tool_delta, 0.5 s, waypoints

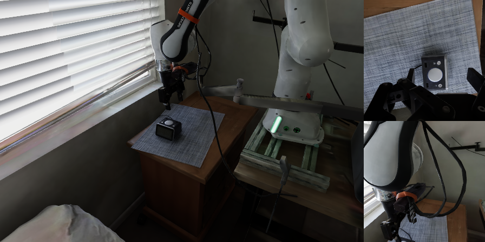R -30 510 879, 15 98 -10, -57 1 -82, 86. Camera 685, 0 56 83, 100 0 0

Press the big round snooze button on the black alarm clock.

R497501500500500500501
